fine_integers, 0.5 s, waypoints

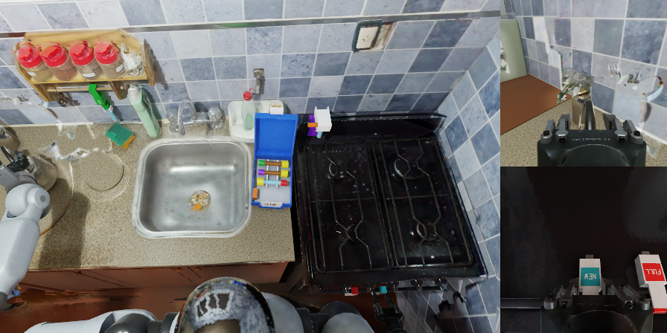R 121 -505 -209, 82 0 -57, 0 100 0, 34. L 552 765 190, 70 63 -34, 67 -74 0, 52. Camera 21 -42 1143, 43 1 -90, -3 -100 -2
12136,-50523,-20859,2,21792,-18,3385,55211,76524,18953,-21264,-8249,-14921,5184

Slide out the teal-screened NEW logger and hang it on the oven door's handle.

12185,-50522,-21725,10,21792,-19,0,55686,77030,18710,-21253,-8251,-14918,5200
